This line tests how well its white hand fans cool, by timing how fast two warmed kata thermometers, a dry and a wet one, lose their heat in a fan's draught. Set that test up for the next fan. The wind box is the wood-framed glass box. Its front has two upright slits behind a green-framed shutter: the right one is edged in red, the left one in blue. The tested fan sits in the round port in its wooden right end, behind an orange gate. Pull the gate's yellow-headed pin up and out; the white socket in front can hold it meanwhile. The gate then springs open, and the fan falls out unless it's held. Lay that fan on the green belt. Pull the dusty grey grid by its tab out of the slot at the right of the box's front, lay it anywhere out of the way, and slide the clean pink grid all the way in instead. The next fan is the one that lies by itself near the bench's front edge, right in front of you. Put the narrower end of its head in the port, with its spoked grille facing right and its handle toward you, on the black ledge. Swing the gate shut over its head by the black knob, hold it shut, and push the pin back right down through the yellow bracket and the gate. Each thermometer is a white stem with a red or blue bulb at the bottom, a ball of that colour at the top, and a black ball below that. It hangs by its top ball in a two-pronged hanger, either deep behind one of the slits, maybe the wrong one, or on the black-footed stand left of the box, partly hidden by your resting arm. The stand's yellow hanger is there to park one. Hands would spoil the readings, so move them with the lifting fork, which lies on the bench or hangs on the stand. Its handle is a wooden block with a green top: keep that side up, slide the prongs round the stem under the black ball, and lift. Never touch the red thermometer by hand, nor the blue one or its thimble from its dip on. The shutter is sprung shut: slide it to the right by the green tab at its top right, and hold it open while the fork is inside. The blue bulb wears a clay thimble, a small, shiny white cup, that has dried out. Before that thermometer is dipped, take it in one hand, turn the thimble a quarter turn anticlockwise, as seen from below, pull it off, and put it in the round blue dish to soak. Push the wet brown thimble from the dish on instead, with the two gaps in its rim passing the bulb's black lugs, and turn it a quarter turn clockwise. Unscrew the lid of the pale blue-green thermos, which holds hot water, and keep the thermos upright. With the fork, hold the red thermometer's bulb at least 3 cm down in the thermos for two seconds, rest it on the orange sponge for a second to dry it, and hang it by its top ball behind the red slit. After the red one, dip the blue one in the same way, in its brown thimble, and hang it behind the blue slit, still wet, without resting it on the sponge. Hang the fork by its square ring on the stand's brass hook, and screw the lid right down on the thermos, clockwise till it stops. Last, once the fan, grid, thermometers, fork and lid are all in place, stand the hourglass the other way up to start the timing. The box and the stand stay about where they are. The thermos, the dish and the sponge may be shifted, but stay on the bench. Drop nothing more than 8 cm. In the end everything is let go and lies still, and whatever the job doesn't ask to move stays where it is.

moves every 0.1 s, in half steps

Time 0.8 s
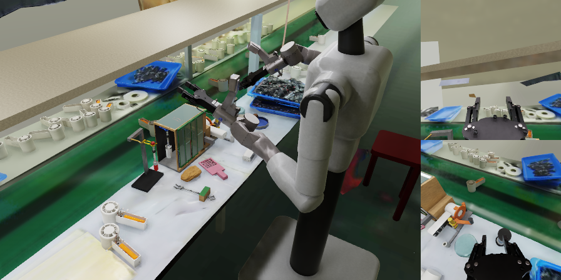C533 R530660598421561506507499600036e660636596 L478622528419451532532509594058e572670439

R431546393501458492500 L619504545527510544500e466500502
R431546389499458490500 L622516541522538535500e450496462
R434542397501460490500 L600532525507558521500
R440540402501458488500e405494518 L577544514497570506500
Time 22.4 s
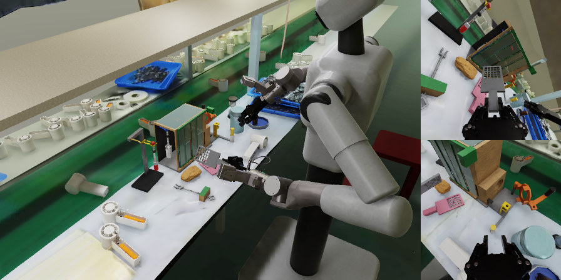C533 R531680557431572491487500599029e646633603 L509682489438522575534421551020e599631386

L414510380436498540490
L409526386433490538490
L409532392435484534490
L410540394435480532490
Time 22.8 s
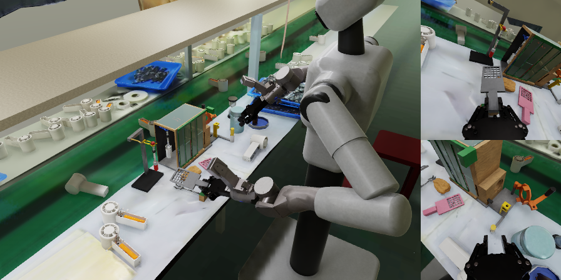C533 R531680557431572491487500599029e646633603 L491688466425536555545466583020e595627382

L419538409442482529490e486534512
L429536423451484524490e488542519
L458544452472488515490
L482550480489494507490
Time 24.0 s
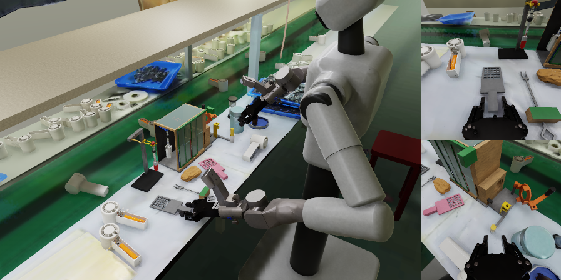C533 R531680557431572491487500599029e646633603 L479701453414537536539500592036e591636385

L500506498
L500504498
L502504498
L502506498
L502504498
L502504498
L502506498
L502504498
L502504498
L502506498
L502504498
L502504498
L502506498
L502504498
L509482495
L517460494500502500500
L532440516500518502500
L548434538501534504500
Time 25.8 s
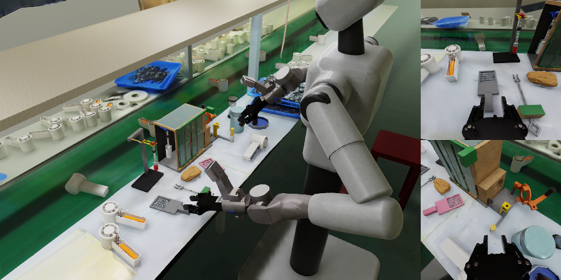C533 R531680557431572491487500599029e646633603 L484692455418537544547500588036e592629382

L564444570501542504500
L577460590500546502500
L583480607500536500500
L585496609498524498500e501520508
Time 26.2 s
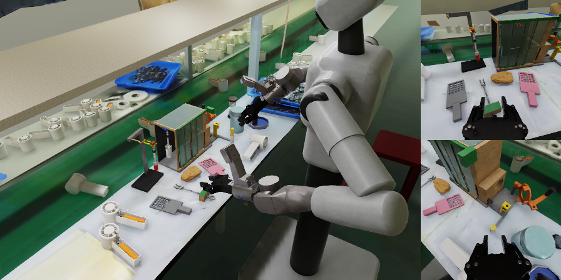C533 R531680557431572491487500599029e646633603 L499686474432536564569501572036e590622378

L583510611499522496500e500538516
L572514604500522496500
L553516579500520496500
L537512559502516498500
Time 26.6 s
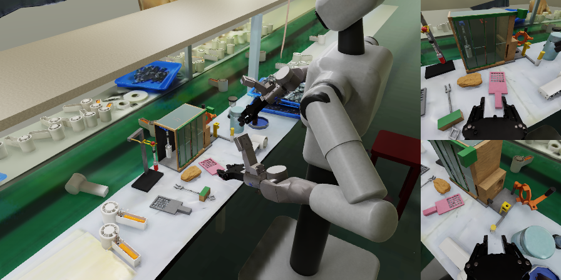C533 R531680557431572491487500599029e646633603 L512688491443538573579500562036e588629380

L519508529500508500500
L505504509
hold
hold
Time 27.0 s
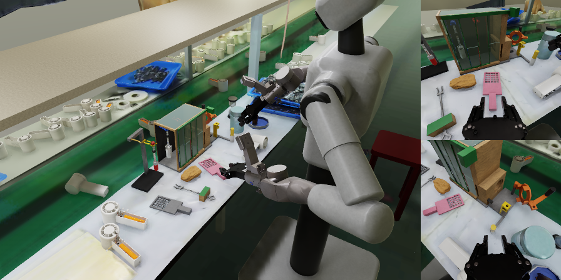C533 R531680557431572491487500599029e646633603 L514689495446538575581500559036e587631381

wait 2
L495516505
L491532511
L489540511
L491536511
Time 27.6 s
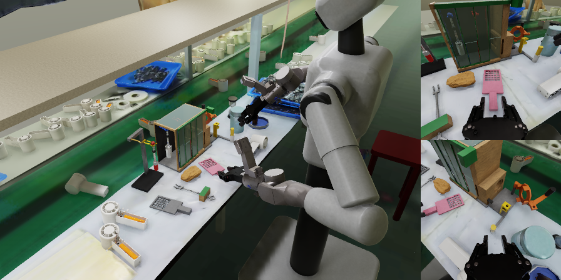C533 R531680557431572491487500599029e646633603 L513696496445539574581500559036e586636384

L493534511
L493532511
L495518507502502500463
L498506504502502500463
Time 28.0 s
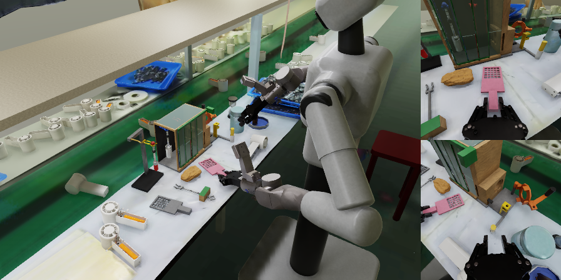C533 R531680557431572491487500599029e646633603 L511700498446538575581500558021e585639386

L500500500500500500477
L500500500500500500481
L500500500500500500481
L500500500500500500481
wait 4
L500480500502500498490
L502458500
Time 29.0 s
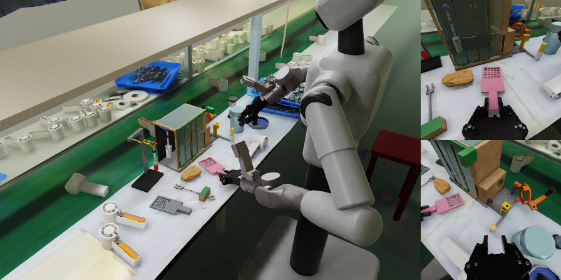C533 R531680557431572491487500599029e646633603 L511699498446538575581499559019e585639386

L503452504510498485490
L505458509518496472490
L504468513527496463490
L506480515534496454490
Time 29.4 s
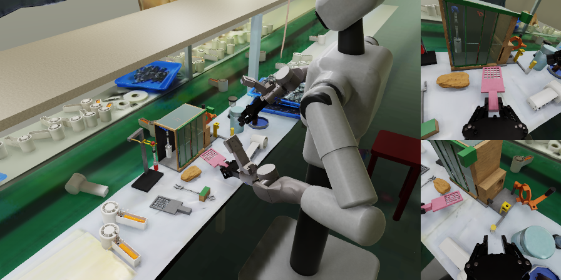C533 R531680557431572491487500599029e646633603 L513691501452538579578476558019e586637384

L504488513537494448490
L502488514537494446490
L502488516537494448490
L500488516537492448490
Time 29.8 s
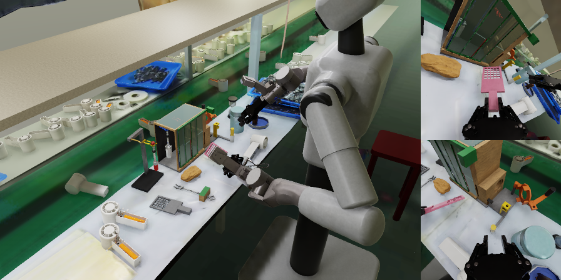C533 R531680557431572491487500599029e646633603 L515689504464532588556432548019e587639386

L502490514537492446490
L502488514539492446490
L500490516539494448490e518530531
L500492516537494448490e518530534
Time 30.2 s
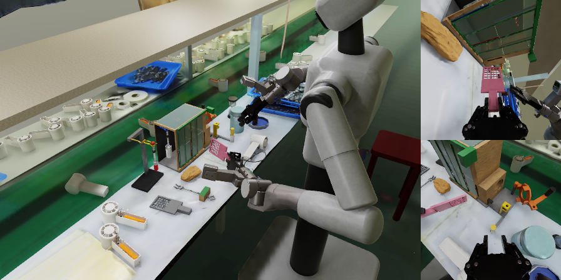C533 R531680557431572491487500599029e646633603 L517686508471517594515404523019e590644392

L496492520530488457490
L497496524522486468490
L498498532514484482490
L496502536507482491490
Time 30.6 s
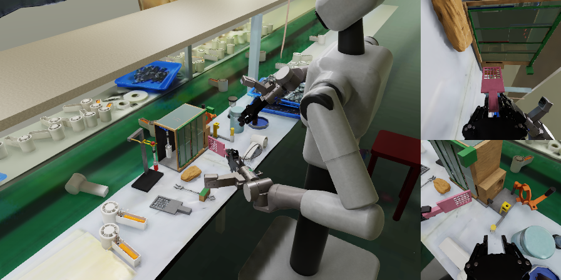C533 R531680557431572491487500599029e646633603 L516686513464511593494401510019e595649398

L497498524504490497490
L499496510
hold
hold
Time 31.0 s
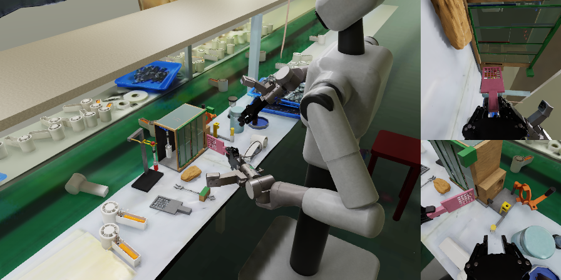C533 R531680557431572491487500599029e646633603 L516685516462510592493401508019e596651401

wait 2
L494498503500498500507
L489498507
L487498510
L489498511
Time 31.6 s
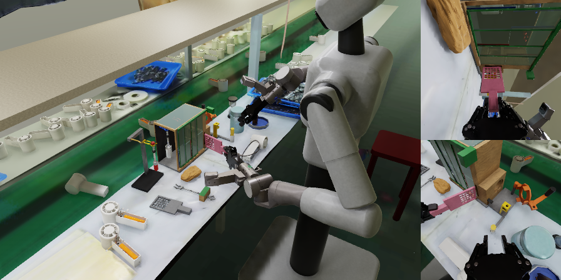C533 R531680557431572491487500599029e646633603 L514685517461510591493401508020e596652402

L497496512502494500500
L504496513502488500500
L509496511502486500500
L511496511502486500500
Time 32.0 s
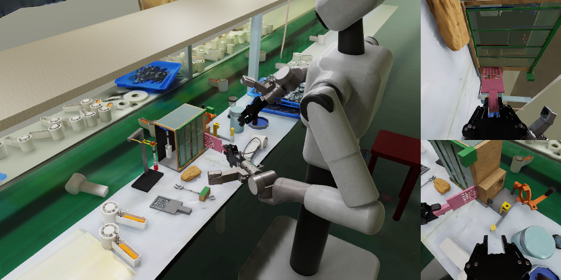C533 R531680557431572491487500599029e646633603 L514685519454509588494400507020e599653406

L511496511504486500500
L511494511504486500500
L509500511504488500500
L507504511506490503500
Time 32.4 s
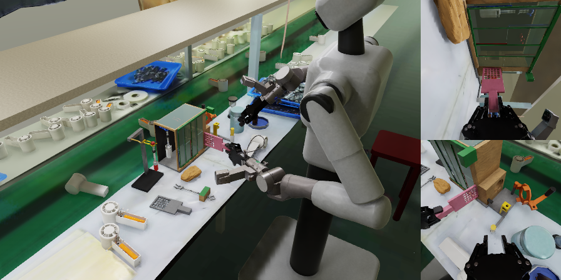C533 R531680557431572491487500599029e646633603 L516685521446507584495400505020e604653410

L502506512505492507500
L502508512505492507500e493508507
L502506512505492505500e489510507
L502508514505494507500
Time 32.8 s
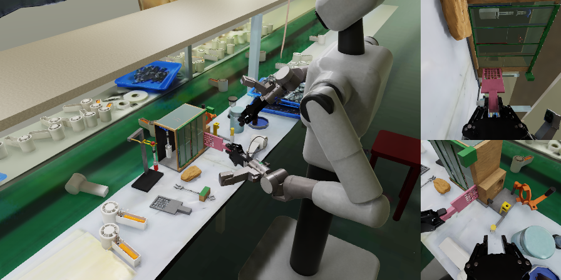C533 R531680557431572491487500599029e646633603 L516686523441502581498400502020e604654412

L503504510503496504500
L501500504
hold
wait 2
L487500510500500500508
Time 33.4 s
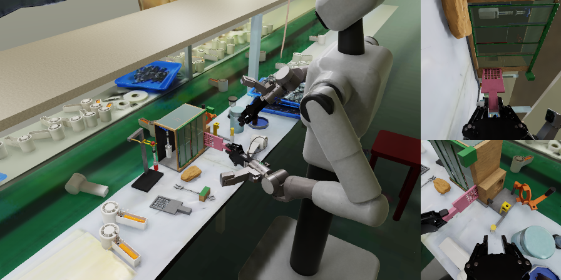C533 R531680557431572491487500599029e646633603 L515687524440500580500400500020e604655414

L473500521
L463498526
L461498525e460524513
L459500523502498500500e456524511
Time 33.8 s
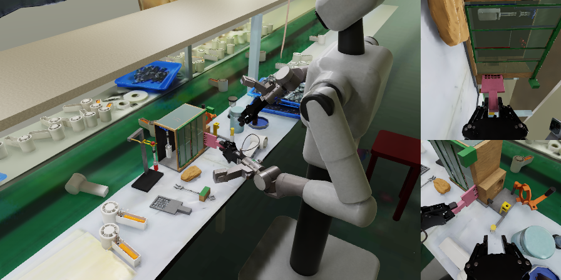C533 R531680557431572491487500599029e646633603 L509687529439500579500400500020e599659417

L461500525
L461500525
L461498525500498500500
L467500520
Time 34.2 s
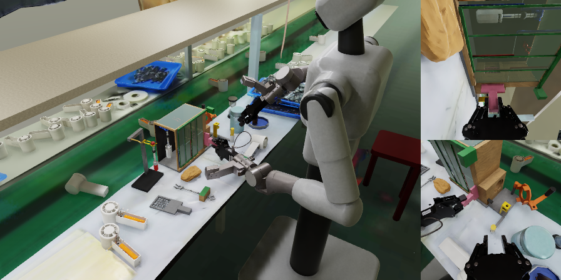C533 R531680557431572491487500599029e646633603 L502687534439500579500400500020e592663421

L472500517e465512506
L476500511e466508500
L482500512
L491502507498500500518
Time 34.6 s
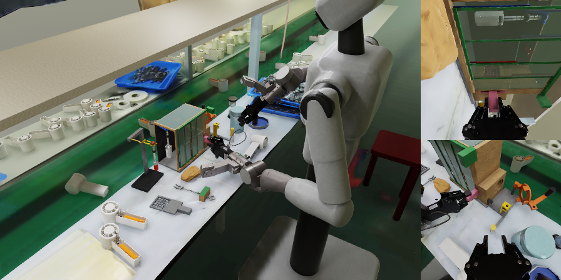C533 R531680557431572491487500599029e646633603 L497687536438500579500400500022e588665422

L496500501500500500518
L500500500500500500512
hold
hold
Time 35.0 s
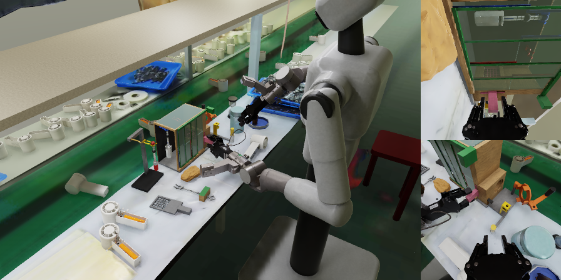C533 R531680557431572491487500599029e645634603 L497687537438500579500400500037e588665422

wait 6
R498480500500504498506 L514500482
R494460499501510494506 L531498464
R475434507502506496500 L552492458488506513500
R464422518500500498500 L563480464477512525500
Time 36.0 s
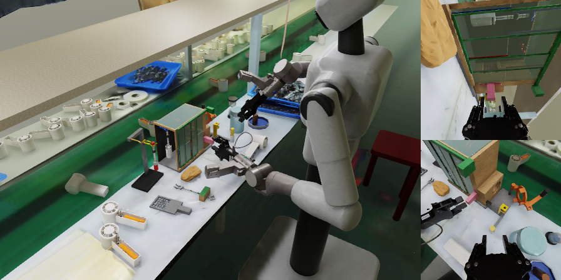C533 R530675557435575494491501600035e641635602 L503686531440500580504400503037e591662417

R449440550502494500500 L559476481478516528522
R441464569502490500500e470452529 L549480494481518526522
R432492592502492496500e466444530 L547484498481528538514
R422506607505490495500 L549488498480538550500
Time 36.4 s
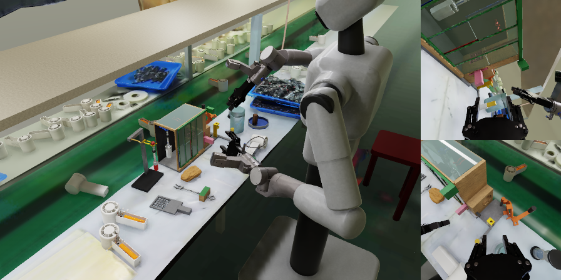C533 R517668571437577488482501598035e632627607 L515681529455499589535408516059e586656405

R420516611505490493500 L545498496481544554500
R420520607505490493500 L539500497483548554500
R425518597503492494500 L535508494483548554500
R430518592503492492500 L533510494485550557500
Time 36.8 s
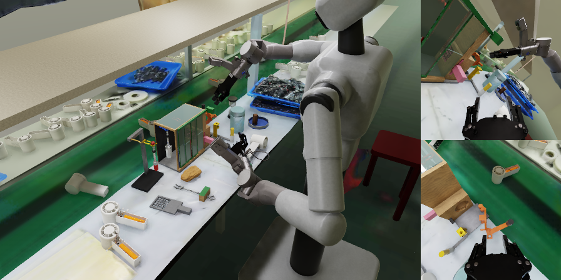C533 R502672591443580484474501596035e621619609 L524681529490498599573432506059e570652397

R447512570503494494500 L533514494485550555500
R459506551502496496500 L531516496485550553500
R479504526 L535518496483552552500
R493502511 L533518496483552554500
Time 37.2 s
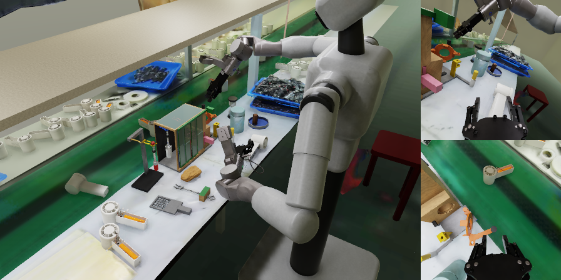C533 R496674599445582483471500596035e612615608 L533685528526513596592465480059e554649396

L531516498486548551500e437490516
L529516498484546546500e445494521
L522512499488536535500
L516504502493526527500
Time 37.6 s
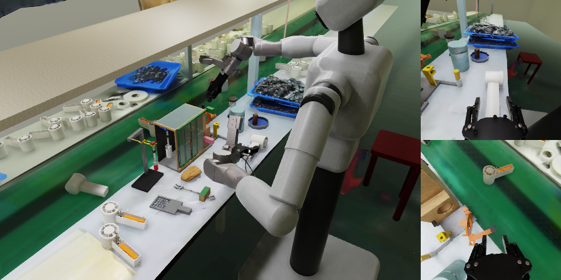C533 R496674600445582483471500596035e612615608 L539688527545533583589490455059e544647400

L510504501496514514500
hold
hold
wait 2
L501516504
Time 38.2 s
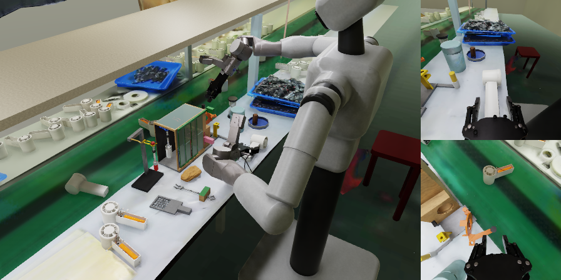C533 R495674600445582483471500596035e612615608 L540689527548536580587493452059e542647401

L503532510
L504538513
L506534513
L507532511
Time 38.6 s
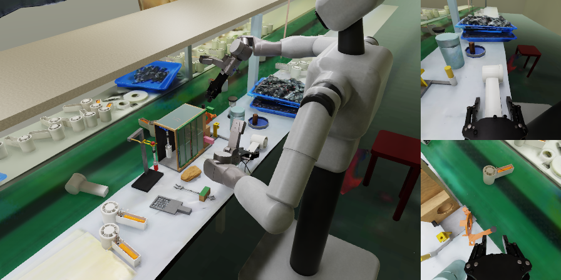C533 R495674600445582483471500596035e612615608 L540695529548536580587493451059e543650404

L505532511
L501520508500500500460
L500506504500500500460
L500498502500500500460
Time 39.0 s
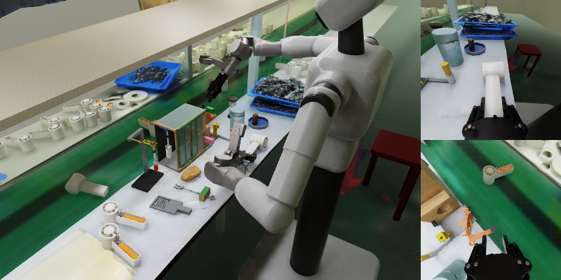C533 R495674600445582483471500596035e612615608 L541699530548536580587493451035e543652406

L500498500500500500466
L500500500500500500466
L500500502500500500466
L500500502
L500498500
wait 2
L500476502
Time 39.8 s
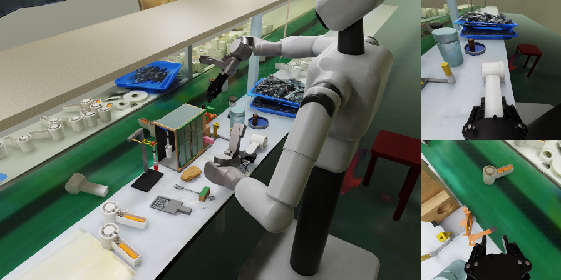C533 R495674600445582483471500596035e612615608 L541699530548536580587492451035e542652406

L500452502500504500490
L488432502497524508490
L473424505492540515490
L454422512489552523490
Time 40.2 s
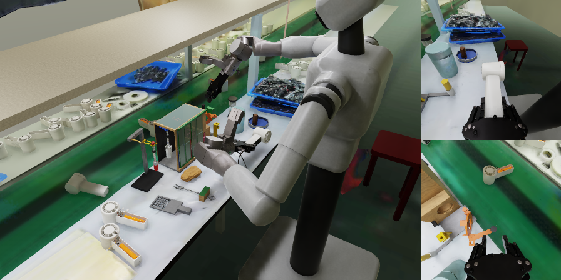C533 R495674600445582483471500596035e612615608 L540687529562543565575493434035e533648411

L450430514489560523490
L438428525493540521490e389426583
L432430530498520520490
L439454521504484513490
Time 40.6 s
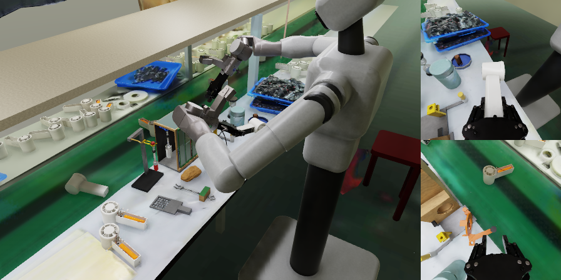C533 R495674600445582483471500596035e612615608 L529673534569553549559499419035e515637424

L449470522512452503490
L468490510515436494490e539488400
L479494509519432490490e551492400
L484504502517432490490
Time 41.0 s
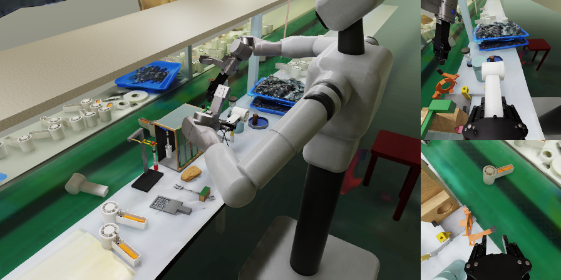C533 R495674600445582483471500596035e612615608 L520669539543545578586505450035e520634409

L489504505517432490490
L491504507517432490490
L493502511518432488490
L492500515514432488490
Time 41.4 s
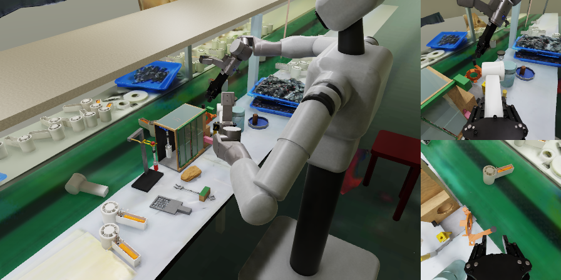C533 R495674600445582483471500596035e612615608 L513670541491531595600503508035e534640400

L493498521512432487490
L494498530505430489490
L496502536500430488490e601620613
L498498546492434487490e606612654
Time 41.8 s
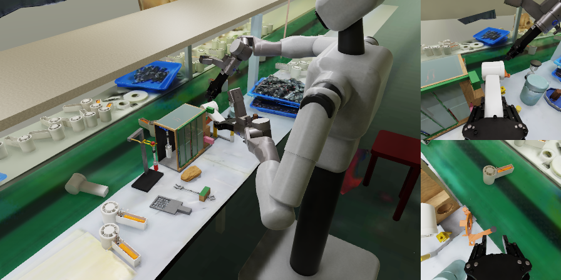C533 R495674600445582483471500596035e612615608 L508671546445533577581498558035e550659416

L494504550484436482490
L496510546486450486490
L497518540489460491490
L497540522493478495490
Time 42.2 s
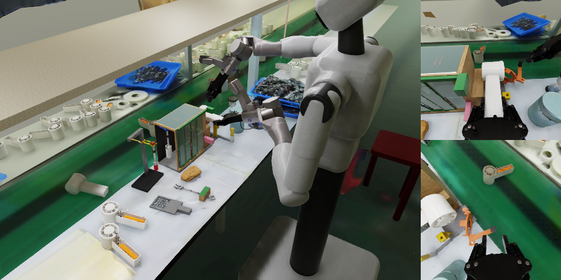C533 R495674600445582483471500596035e612615608 L506673552426544551557500582035e565669445

L502550514498494498490
L498534500
L500514498
hold
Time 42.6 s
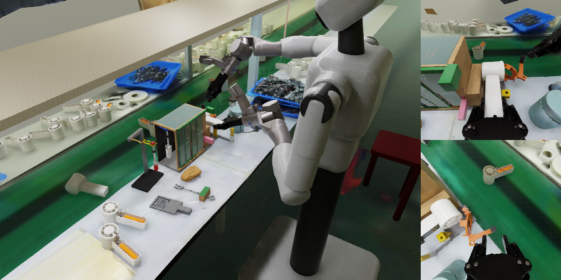C533 R495674600445582483471500596035e611615608 L506679554426545549555500584035e566669446

hold
R488518497 L502518498
R475538493 L504536497
R473550489 L507550495498500502490
R473552489 L507550495
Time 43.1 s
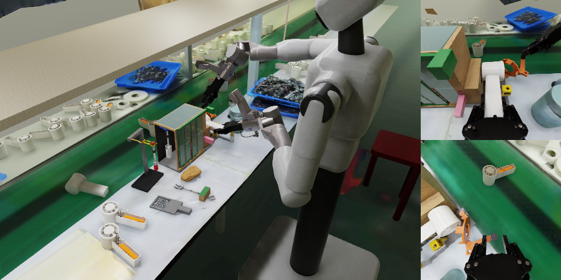C533 R491679598445581483471500596035e608617606 L507685554425544549555500584035e566669445

R485532494500502500465 L501532492
R498514498500502500465 L495512489
R502502500500502500478 L493502489
R500500500500500500485 L492500487
